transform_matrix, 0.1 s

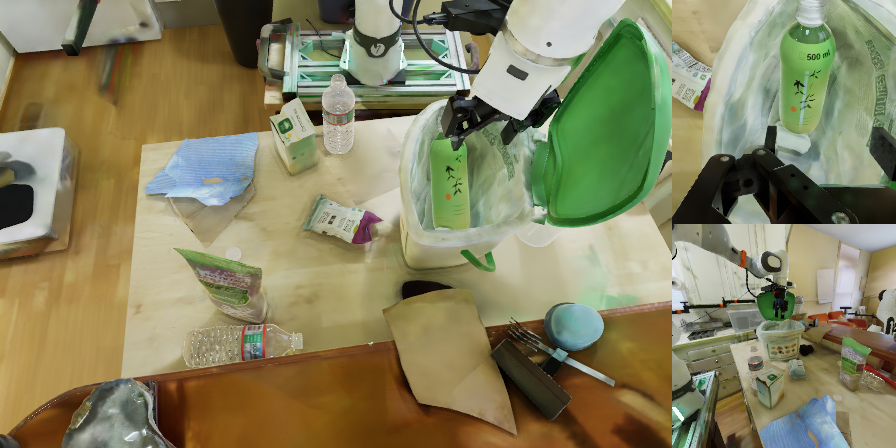R 526 109 269, -10 -3 -99, -13 99 -2, 74. Camera 923 -102 779, -46 0 -89, 1 100 -1
matrix: -0.986 -0.133 -0.105 0.526 -0.131 0.991 -0.030 0.109 0.108 -0.016 -0.994 0.269; gripper: 0.074

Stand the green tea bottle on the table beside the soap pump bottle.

matrix: -0.986 -0.132 -0.105 0.522 -0.130 0.991 -0.028 0.108 0.108 -0.014 -0.994 0.241
